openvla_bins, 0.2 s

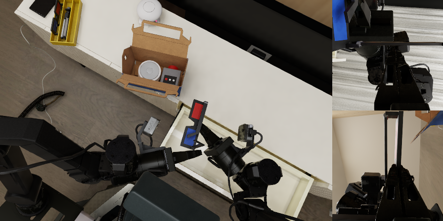R 87 41 633, -64 -76 9, -12 22 97, 5. L 73 101 561, 97 -18 16, 12 -23 -97, 0. Camera 869, 0 -18 -98

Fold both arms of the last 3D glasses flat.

128 129 129 128 128 128 0 133 111 137 128 128 129 0
